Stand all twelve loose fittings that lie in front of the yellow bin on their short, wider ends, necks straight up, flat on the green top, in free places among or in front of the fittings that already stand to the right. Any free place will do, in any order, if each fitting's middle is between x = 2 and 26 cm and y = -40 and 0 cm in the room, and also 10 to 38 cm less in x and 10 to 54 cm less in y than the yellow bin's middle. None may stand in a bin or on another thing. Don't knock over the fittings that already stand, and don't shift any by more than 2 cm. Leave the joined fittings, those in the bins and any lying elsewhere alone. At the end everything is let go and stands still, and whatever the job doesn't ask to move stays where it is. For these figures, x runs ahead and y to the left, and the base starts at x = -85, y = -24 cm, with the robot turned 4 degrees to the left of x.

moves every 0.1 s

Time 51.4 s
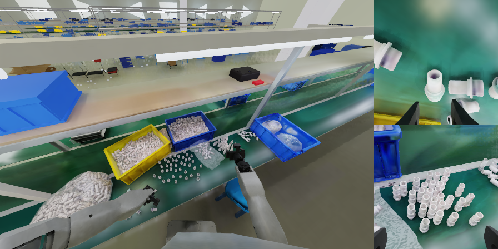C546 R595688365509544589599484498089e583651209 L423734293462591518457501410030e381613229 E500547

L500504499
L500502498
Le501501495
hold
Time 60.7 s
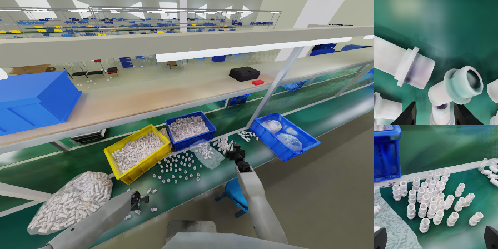C546 R595688365509544589599484498089e583651209 L403742278468595495521502402035e384618209 E500546

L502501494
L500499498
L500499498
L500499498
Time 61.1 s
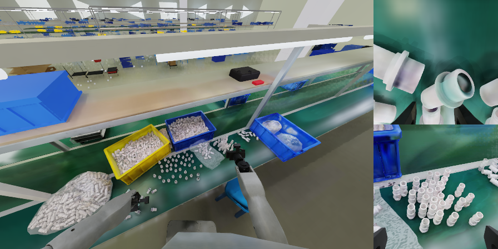C546 R595688365509544589599484498089e583651209 L403743277468595495521502402035e384618209 E500546

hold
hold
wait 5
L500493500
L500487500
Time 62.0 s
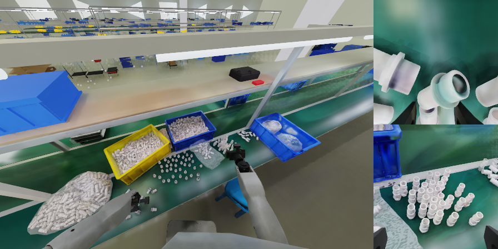C546 R595688365509544589599484498089e583651209 L404742277469595494520501402035e383617208 E500546

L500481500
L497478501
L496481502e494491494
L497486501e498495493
